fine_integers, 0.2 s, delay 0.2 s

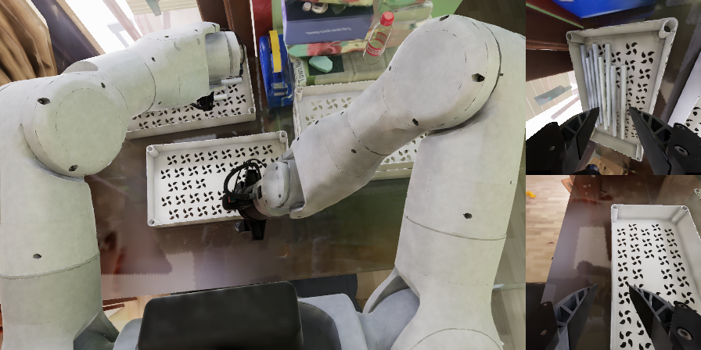R 239 21 80, 1 50 -87, 100 -1 0, 47. L 551 84 122, 33 22 -92, -94 -3 -34, 47. Camera 96 -49 892, 27 1 -96, -11 -99 -4
23898,2126,7962,-19344,-19238,-5229,4748,55112,8371,12237,-20033,18761,-1279,4717

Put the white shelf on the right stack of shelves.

23565,2406,7590,-19302,-19198,-5154,4569,55092,8345,12237,-20023,18756,-1287,4770
